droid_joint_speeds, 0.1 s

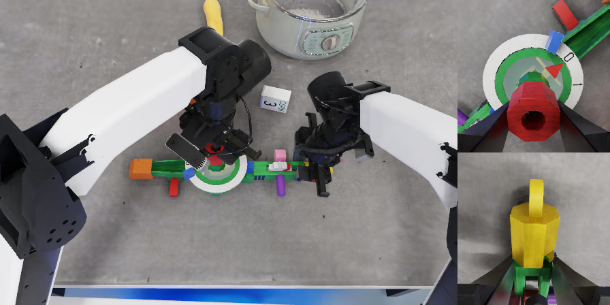R joints 20 108 73 -49 -15 108, 327 -137 25, -2 26 -96, -100 -4 1, 30. L joints -43 123 116 -80 -2 176, 322 21 108, 1 0 -100, 62 79 0, 41. Camera 4 -1 706, 46 0 -89, 3 -100 2

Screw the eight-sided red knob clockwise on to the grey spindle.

[0.00, 0.00, 0.00, 0.00, 0.00, 0.00, 1.00, 0.00, -0.02, -0.02, 0.00, 0.00, 0.00, 0.37]
